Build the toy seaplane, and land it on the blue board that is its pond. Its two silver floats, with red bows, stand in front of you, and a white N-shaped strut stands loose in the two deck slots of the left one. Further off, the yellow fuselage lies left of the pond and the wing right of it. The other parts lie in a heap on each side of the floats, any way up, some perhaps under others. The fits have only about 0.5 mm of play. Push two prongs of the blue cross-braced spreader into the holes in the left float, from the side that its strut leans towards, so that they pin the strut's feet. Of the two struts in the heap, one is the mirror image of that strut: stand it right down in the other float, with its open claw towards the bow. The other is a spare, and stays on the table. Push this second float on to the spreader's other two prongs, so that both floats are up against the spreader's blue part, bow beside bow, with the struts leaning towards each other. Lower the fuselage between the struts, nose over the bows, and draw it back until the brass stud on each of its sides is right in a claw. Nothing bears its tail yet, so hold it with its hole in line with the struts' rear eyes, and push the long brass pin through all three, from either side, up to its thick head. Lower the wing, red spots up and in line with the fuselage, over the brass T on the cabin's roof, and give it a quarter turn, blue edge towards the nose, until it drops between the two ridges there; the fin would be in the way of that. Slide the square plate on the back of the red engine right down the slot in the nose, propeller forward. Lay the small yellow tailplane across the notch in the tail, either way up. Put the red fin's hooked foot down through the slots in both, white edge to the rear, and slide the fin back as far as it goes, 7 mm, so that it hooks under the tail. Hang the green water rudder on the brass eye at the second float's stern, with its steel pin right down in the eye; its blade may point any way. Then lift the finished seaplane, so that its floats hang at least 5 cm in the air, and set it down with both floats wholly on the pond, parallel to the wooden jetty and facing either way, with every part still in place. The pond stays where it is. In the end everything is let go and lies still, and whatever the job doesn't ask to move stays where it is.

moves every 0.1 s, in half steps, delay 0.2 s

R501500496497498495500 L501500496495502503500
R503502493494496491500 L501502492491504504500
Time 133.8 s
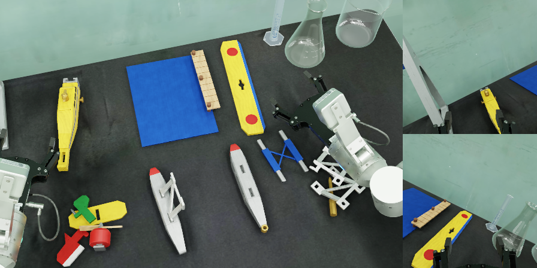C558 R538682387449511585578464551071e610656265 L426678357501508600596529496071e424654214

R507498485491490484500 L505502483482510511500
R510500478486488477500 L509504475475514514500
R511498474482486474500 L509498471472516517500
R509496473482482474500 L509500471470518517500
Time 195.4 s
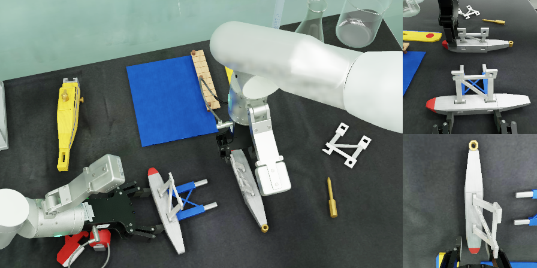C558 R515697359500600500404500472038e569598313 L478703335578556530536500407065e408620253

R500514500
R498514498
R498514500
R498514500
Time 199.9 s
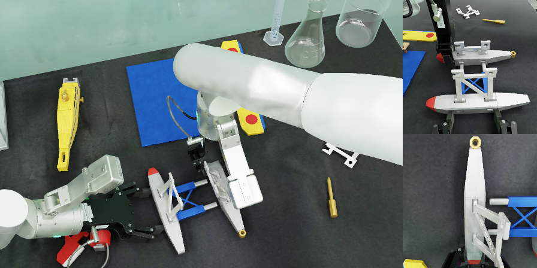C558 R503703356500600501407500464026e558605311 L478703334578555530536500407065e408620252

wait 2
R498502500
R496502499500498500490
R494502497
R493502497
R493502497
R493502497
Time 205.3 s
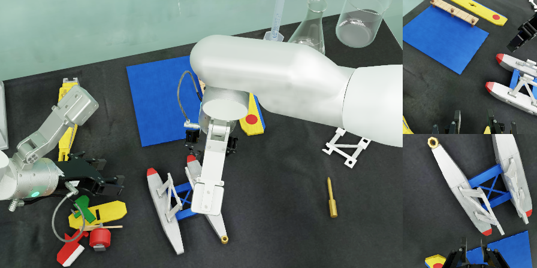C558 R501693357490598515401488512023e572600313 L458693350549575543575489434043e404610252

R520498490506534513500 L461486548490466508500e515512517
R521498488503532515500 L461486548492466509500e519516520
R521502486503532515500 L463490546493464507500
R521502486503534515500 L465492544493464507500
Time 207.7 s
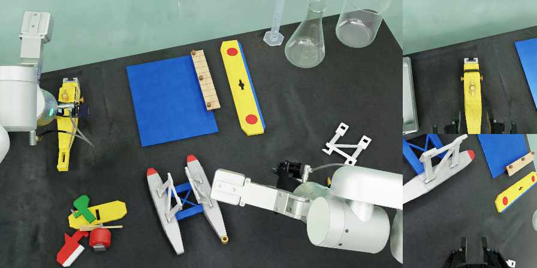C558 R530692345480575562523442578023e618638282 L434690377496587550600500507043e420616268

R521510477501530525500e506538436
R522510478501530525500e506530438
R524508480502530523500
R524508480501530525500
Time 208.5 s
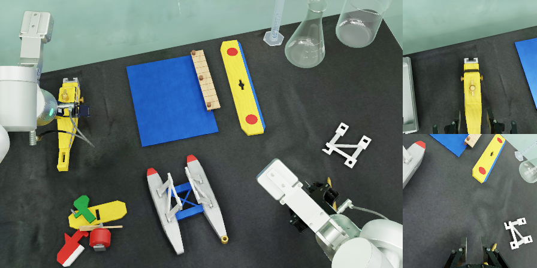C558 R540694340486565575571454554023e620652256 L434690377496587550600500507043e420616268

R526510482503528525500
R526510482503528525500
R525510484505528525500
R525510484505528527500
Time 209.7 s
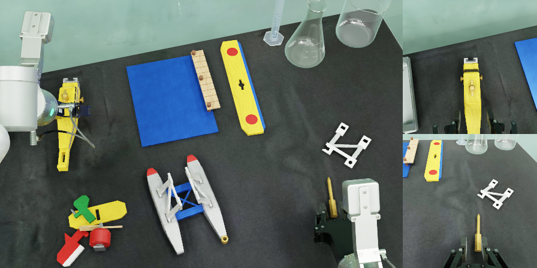C558 R553696334498551586599492507023e619654233 L434691377496587550600500507043e420615268

R511506494502510511500
R507506495499506504500
R503504496
hold
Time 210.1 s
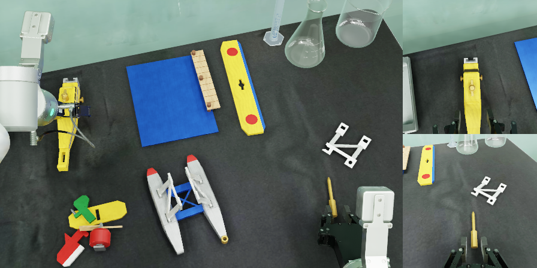C558 R555697333500549587600499500023e618654230 L434691377496587550600500507043e420615268

hold
hold
R501506504 L500504502
R500508508 L499510504
R501506506 L499508504
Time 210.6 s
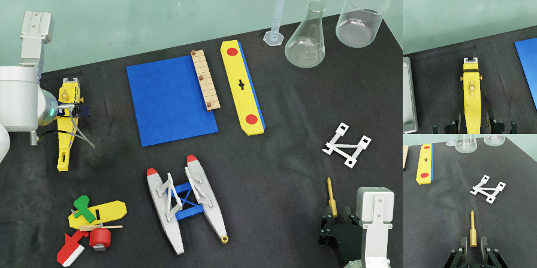C558 R556697333501549587600499500023e618654229 L434691377497587550600500507043e420615268

R499506508 L500510502
R498508510502500502500 L499514504
R500508510 L501518504
R500508508 L502514502
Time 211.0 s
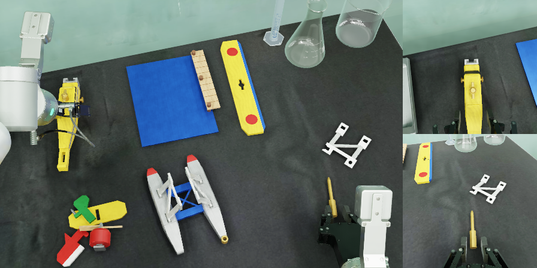C558 R556699334501549587600499500023e617655230 L434692378497587550600500507043e421615269

R501508506 L502514502
R499510506 L499516504
R499510504 L501518504
R499508504 L500514502
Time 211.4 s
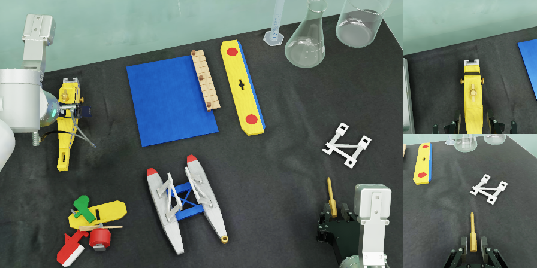C558 R556700336501549587600499500023e617655231 L434694379497586550600500507043e423616270

R500506502 L502514502
R498506502 L500516502
R498506502 L502516500
R498504500 L500514500
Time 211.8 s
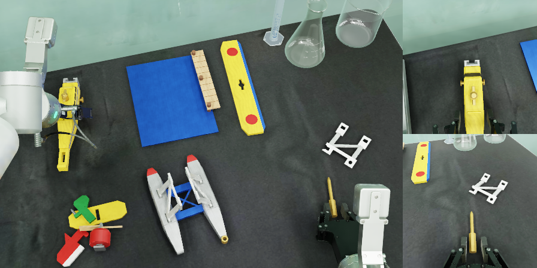C558 R556702337501549587600499499023e617655231 L433697380497586550600500507043e424617271

L500512500
L500508498
L502506498
R496502499500500502476 L502504498500502500460
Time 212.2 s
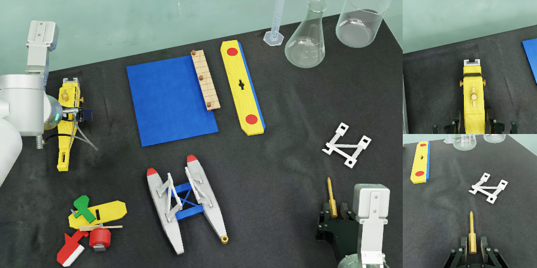C558 R556702337501549587600499499023e616656231 L433699380497587550600500507043e426617272

R498502500500500502476 L500502498500502500460
R498502500498500500487 L500502498500500500471
R500500500498500500490 L500502498500500500471
R500500500500500500490 L500502500500500500471
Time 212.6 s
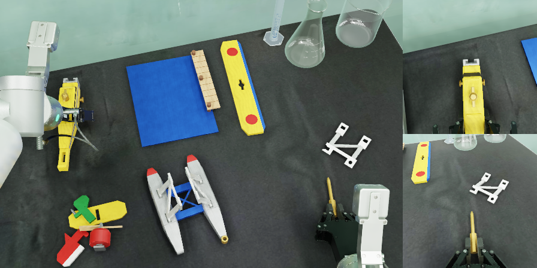C558 R556702337500549587600500500011e616656231 L434699380497586550600500506030e426618272

R500500498500500500490
R500496498 L500496500
R500488500 L500490498
R500488500 L500488500
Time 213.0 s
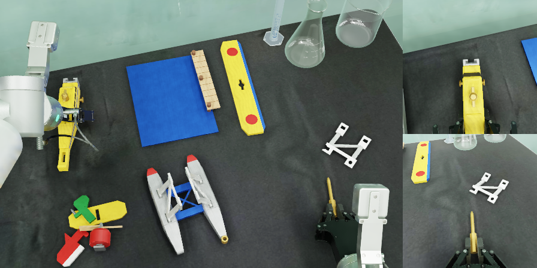C558 R556702337501549587600500499011e616656231 L434699380497586550600500507030e426618272

R502484502 L500484502
R504484503 L499478504
R504484503 L499480506
R502484502 L501486506
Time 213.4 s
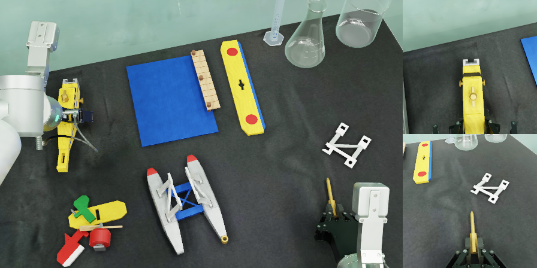C558 R555701336500550587600500500011e616656231 L434698379497587549600500506030e425617271

R502482502 L501490504
R502482502 L501492504
R504490503 L499492504
R504494503 L499494504
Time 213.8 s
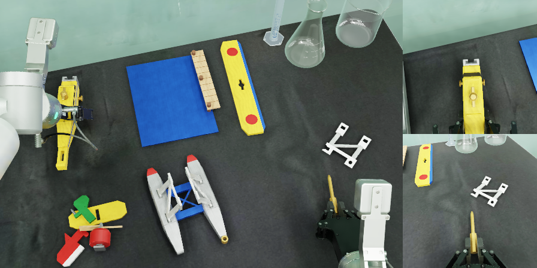C558 R555698336500550587600500500011e617655231 L434697380497587550600500506030e424617271

R502496502 L499494504
R502496502 L499494504
R502496502 L500496502
R502496502
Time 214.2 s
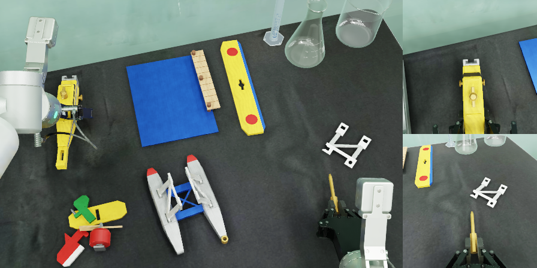C558 R555697336500550587600500500011e617655231 L434696380497587550600500506030e424617271

R502496502
hold
hold
hold
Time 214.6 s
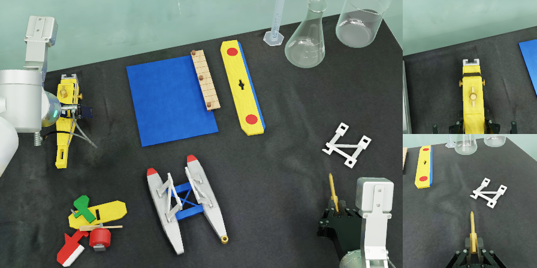C558 R556697336500550587600500500011e617655231 L434696380497587550600500506030e424617271

R496500501500494498490 L510496492
R491498502498490498490 L521490486500496500490
R486496501499482496490 L542484473500494500490
R481492505499476494490 L556478462500494500490
R485496503499478494490 L551480465
R485494505501478494490 L551480467500496498490
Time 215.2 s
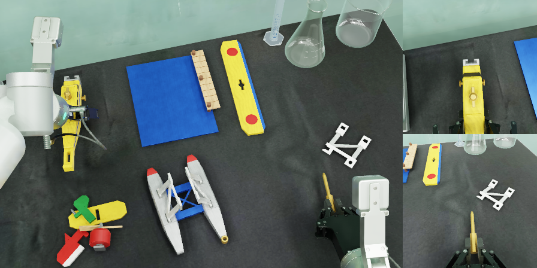C558 R553697337493550586600498509011e620653233 L438693376494586550599501511030e421618269

R483496503499476494490 L552476463500494498490
R483494503499476494490 L558476462502496498490
R483492505501476494490 L556476462502494498490
R483494505501476494490 L558476460500494498490
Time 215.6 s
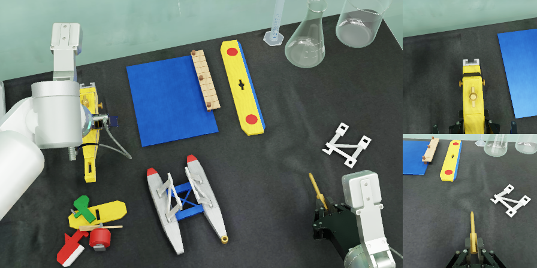C558 R549696337481552583596494526011e626648237 L448688369492586550599500515030e419620265

R485494505501476492490 L558476462500496498490
R485494505503476493490 L556476462502494500490
R483494505503476494490 L558476460502494500490
R483498503501476494490 L562478461502496498490
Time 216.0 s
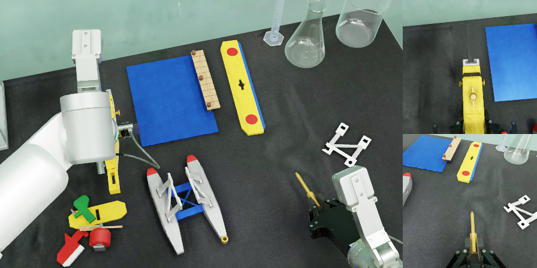C558 R546695337470552580591490541011e630644242 L457684362490586550598500519030e418622264

R485498503501476492490 L560478460502496498490
R485498505503476493490 L561480458500494498490
R485498505503476494490 L560482460500496498490e505458527
R485498503503476494490 L561486458500496500490e502418541
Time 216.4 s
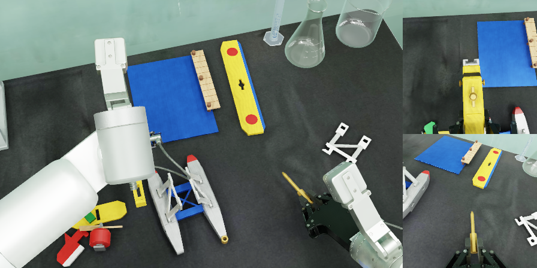C558 R541694338457552573580485558011e633639247 L469678353487586550597500526030e420623265

R483498503505474495490 L550484461501496504490
R483498505505476495490 L550488463501496504490
R485498505505474495490 L552500461499494504490e533432541
R481496505505470495490 L554506459499494504490
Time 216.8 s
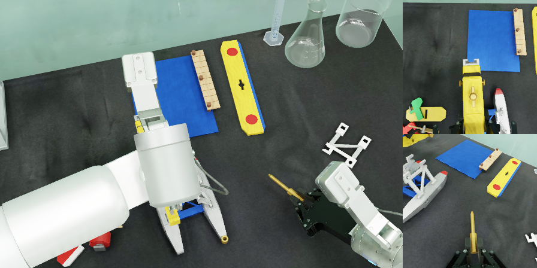C558 R538693338447552567569482570011e635635251 L480676345486586549595498530030e421613270

R487498506505480495490 L540506471
R484496507507478497490 L526506482500500502490
R475496501507468497490 L517508485
R476496508509464496490 L512506490
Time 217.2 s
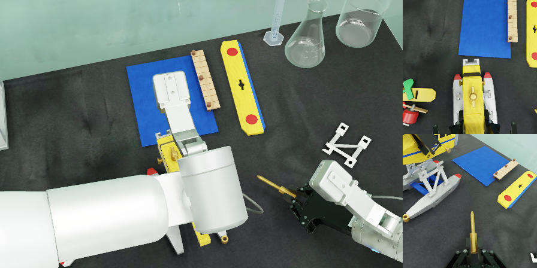C558 R533692339436552557553476581011e635633256 L490677336483587547594500535030e429602278

R476494510509464496490 L505502497
R476494510511466498490
R472492509510466500490
R472494507510466500490
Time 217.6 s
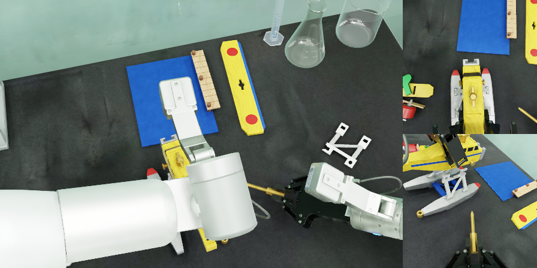C558 R528691339424551541529470591011e634633261 L492678335483587547594500535030e430601279

R471492511512466500490
R472494509512466500490
R472492509512464502490
R472492509511466504490
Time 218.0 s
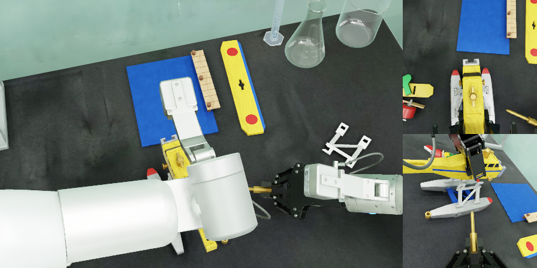C558 R523689339416548524505463593011e629636267 L492678335483587547594500535030e431601279

R476494510509472504490
R480496507506480501490
R484496507506482503490
R485494503507482503490
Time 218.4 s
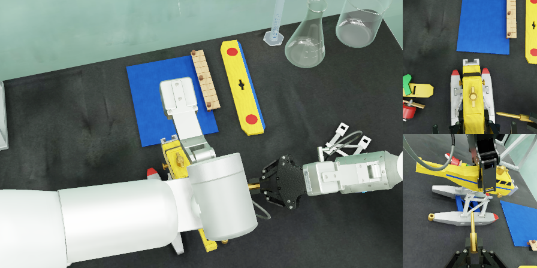C558 R518688340411546508485456589011e623640274 L492678335483587547594500535030e431601279

R485498505507482503490
R487498502504486503490
R489498504502490500490
R489498502504488503490
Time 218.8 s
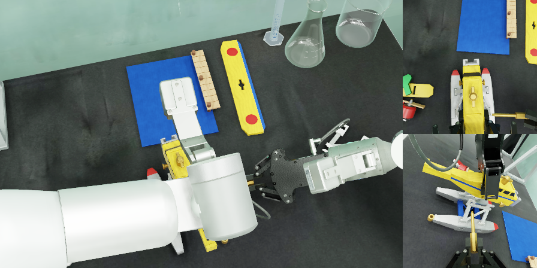C558 R516687341410544499475451584011e618641278 L492678335483587547594500535030e431601279

R492498500504492503490
R496502501
R496502497
R496502497
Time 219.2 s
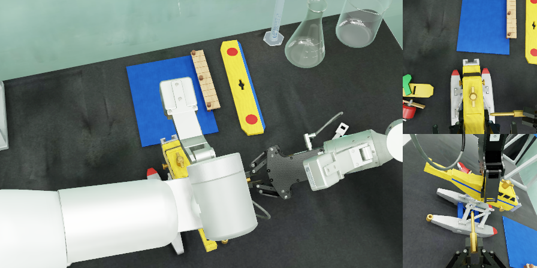C558 R514686341410543494471449581011e616642281 L492678335483587547594500535030e431601279

R498502498
R498502498
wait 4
L500504500
L500506500
L500508498
L500508498
L500510498
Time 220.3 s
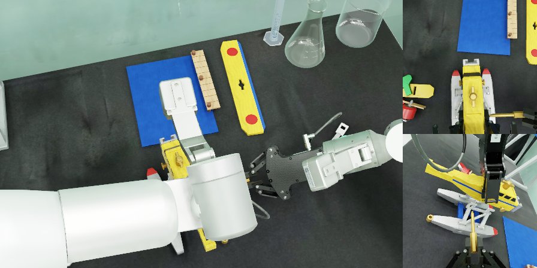C558 R514687341410543494471449581011e616642281 L492679335482587547594500535030e431601279

L500510498
L500514498
L502516500
L502512498
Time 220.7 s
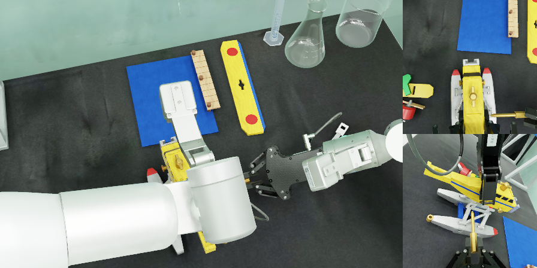C558 R514687341410543494471449581011e616642281 L492680335482587547594500535030e431602279

L503512496
L502514498
L502514498
L503508496
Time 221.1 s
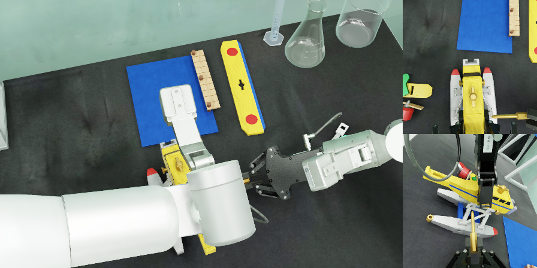C558 R514687341410543494471449581011e616642281 L492682335482587547594500535030e431603279

L503506493
L504504489
L507502487
L506502489
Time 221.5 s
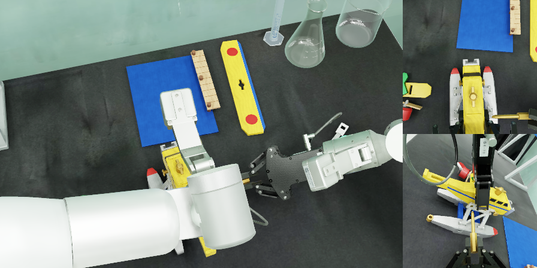C558 R514687341410543494471449581011e616642281 L492684334482587547594500535030e431604279

L506502489
L504502489
L504502489
L503502493
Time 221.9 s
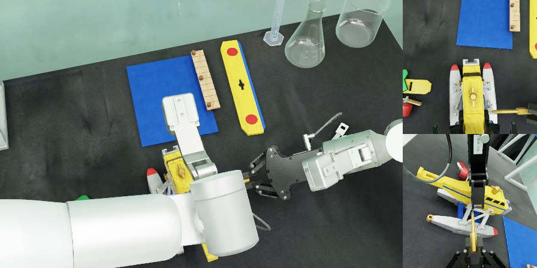C558 R514687341410543494471449581011e616642281 L493684333482587547594500535030e431604279

L503502496e506492503
Le504492503
hold
hold
